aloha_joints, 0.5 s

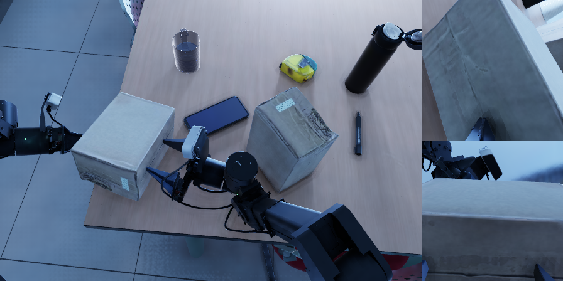R joints 39 133 73 63 -39 18, 374 152 118, 18 98 3, 94 -16 -30, 84. L joints 25 113 78 -53 66 29, 393 317 115, 40 -82 -41, -29 -54 79, 0. Camera 100 9 758, 46 6 -89, 15 -99 1
[0.428, 1.967, 1.361, -0.933, 1.144, 0.509, 0.00, 0.682, 2.323, 1.282, 1.106, -0.685, 0.309, 0.97]

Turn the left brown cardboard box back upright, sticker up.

[0.366, 1.910, 1.430, -1.001, 1.212, 0.408, 0.00, 0.672, 2.232, 1.299, 0.992, -0.726, 1.017, 0.97]
